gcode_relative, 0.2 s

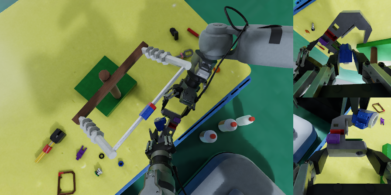R 474 -39 165, -19 68 -70, 89 43 18, 74. L 458 33 204, 46 -49 -74, 40 86 -32, 26. Camera 463 91 957, 14 -13 -98, -67 -74 0

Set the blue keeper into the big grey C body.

T1 G91 G1 X0.3 Y0.0 Z0.6 A0.0 B0.0 C0.0 S32.3
T2 G91 G1 X0.5 Y0.1 Z2.1 A4.7 B-2.7 C-6.0 S0.1
